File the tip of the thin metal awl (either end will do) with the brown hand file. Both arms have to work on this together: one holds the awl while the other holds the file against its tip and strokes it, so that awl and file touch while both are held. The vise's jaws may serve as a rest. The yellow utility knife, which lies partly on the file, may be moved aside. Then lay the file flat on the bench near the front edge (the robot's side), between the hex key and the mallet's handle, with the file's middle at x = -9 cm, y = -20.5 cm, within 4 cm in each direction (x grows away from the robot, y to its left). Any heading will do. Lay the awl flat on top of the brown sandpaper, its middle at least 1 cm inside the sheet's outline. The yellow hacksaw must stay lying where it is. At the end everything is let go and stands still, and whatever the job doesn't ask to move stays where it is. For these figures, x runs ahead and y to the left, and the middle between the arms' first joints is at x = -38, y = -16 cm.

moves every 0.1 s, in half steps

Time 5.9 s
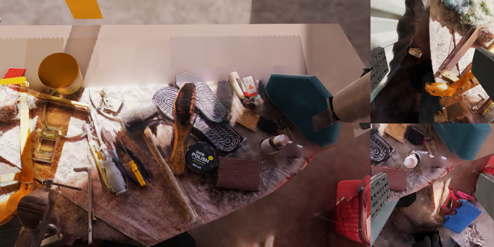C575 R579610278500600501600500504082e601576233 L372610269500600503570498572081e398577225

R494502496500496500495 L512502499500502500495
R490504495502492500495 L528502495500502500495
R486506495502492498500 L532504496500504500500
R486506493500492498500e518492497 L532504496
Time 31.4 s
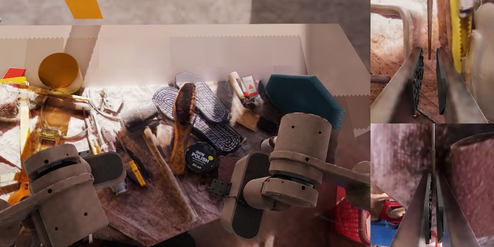C575 R539663247500600500532500595003e607567236 L460662255490599497596511526011e413585214

L498500506
L500500504
L500500504
L500500506
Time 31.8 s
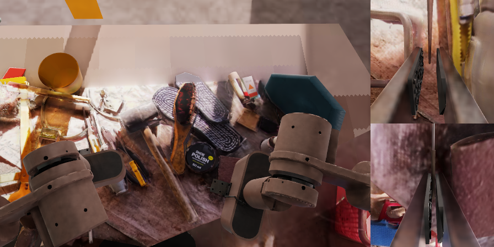C575 R539663247500600500532500595003e607567236 L459662256490599497596511526011e413584215

L500500506
L500500506
L500500506
L500500504
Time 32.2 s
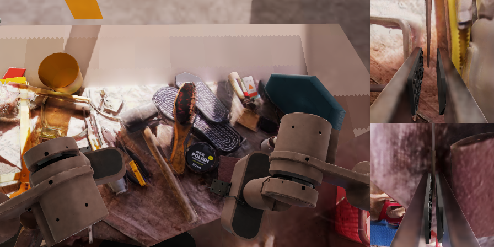C575 R539663247500600500532500595003e607567236 L459662257490599497596511526011e413584215

L500502502500500500488
L500502500500500500488
L500500500500500500495
L500500500500500500495
L500500500500500500495
hold
R500488500
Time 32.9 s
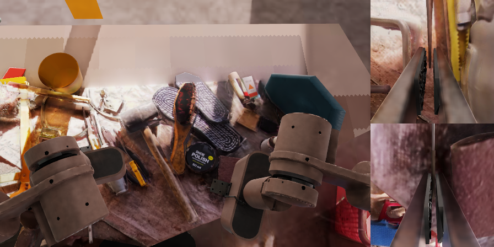C575 R539662247500600500532500595003e607567236 L460662257490599497596511526006e413584215

R500476500 L500498500
R502472500 L500498498
R502472502 L500496498
R498478502 L503498488
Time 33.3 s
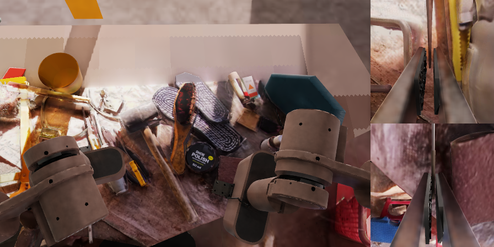C575 R539657247500600499532500595003e607565237 L459662257490599497596511526006e413584215

R494482504502498502499 L505498476
R494484502 L507500472498500498495
R494484502500500504499 L508500470
R494484502500500504499 L508500470
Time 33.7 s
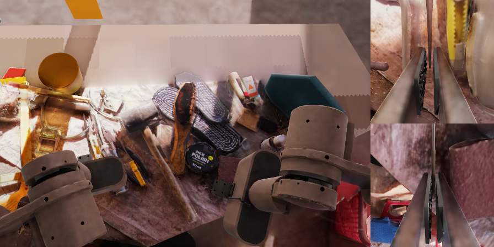C575 R538654247498600500532501595003e608563238 L461662251491600497596510526006e413586212

R498490502 L505500478
R494492502502498502499 L505500480500500498495
R488492503 L507500474502500496495
R486492503502498504499 L508500470500502496495
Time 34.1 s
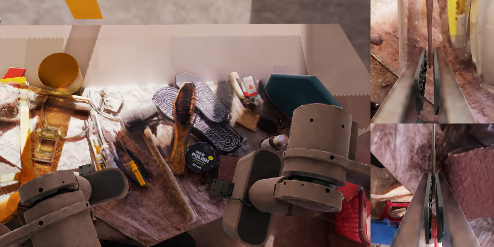C575 R536652247496600501531500595003e608562238 L462661247493600498596508526006e412589209

R486492503e500486508 L508500470500500496495
R488492503500498504499e497484510 L507500472
R490492503 L505502476500500496495
R490494503 L507500476
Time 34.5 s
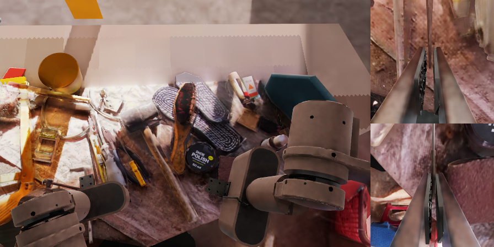C575 R533650248494600501530501596003e608561239 L464662242495600498596505526006e411592205

R486496503502500502499 L505498472500500496495e502518468
R482496503502498504499 L508498470e504520464
R484496503 L510500468500500496495
R484496503502498504499 L510498470500500494495
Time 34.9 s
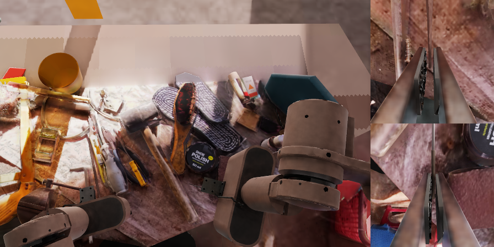C575 R530650248492600502529501596003e606561240 L465661236498600499597502526006e411595199

R488496501 L505500480
R488498501e496490508 L503498480
R482498503500498504499e492490508 L505494474498500498495
R478496507502498506499 L507494472496500498495
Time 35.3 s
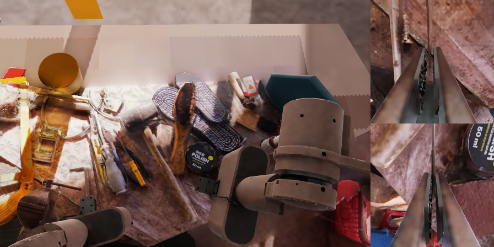C575 R527649249489599502528501596003e605560241 L466661231500600498596501526006e411597196

R480498505 L507494472496500498495e511506477
R478498503502498504499 L507490474494500498495e513504479
R476498505502496506499 L509486472492500498495
R476500505 L509482474492500498495
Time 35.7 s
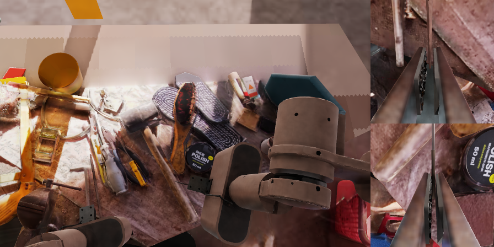C575 R522648250486599503526500596003e603560241 L467659226501600493597501526006e413598193

R480500503500498504499 L507486480494500498495
R478500503 L505480488
R476500505502498504499 L503474490
R472500505502498506499 L505472490
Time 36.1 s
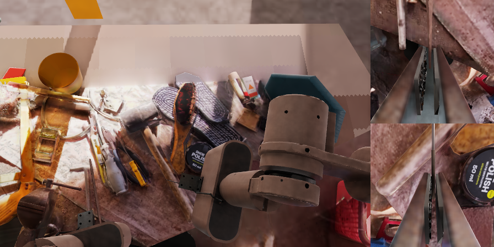C575 R517648251483598504525501597003e601561242 L468654223502600491596501526006e414598193

R480500503 L502480492
R482502501502498504499 L500480500
R478502503 L498476506502500500495
R478502503502498504499 L499472510504500500495
